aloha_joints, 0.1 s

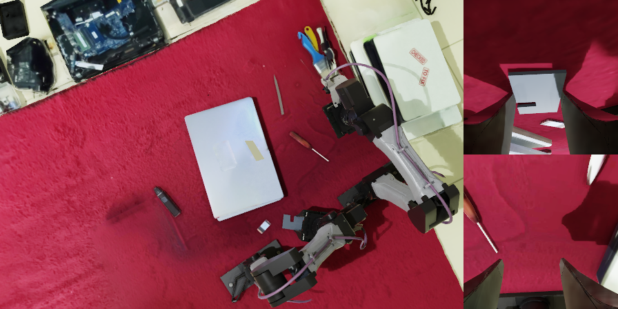R joints -3 68 58 -61 0 0, 219 -230 134, 33 -1 -95, -5 -100 0, 53. L joints -92 93 48 -52 -6 40, 34 27 11, 11 12 -99, -74 67 0, 42. Camera 188 153 1461, 10 -5 -99, -56 -83 -1
[-1.604, 1.625, 0.836, -0.909, -0.103, 0.700, 0.49, -0.051, 1.183, 1.014, -1.067, -0.002, 0.000, 0.61]

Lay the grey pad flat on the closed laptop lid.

[-1.605, 1.584, 0.885, -1.020, -0.112, 0.698, 0.00, -0.051, 1.183, 1.014, -1.067, -0.002, 0.000, 0.61]
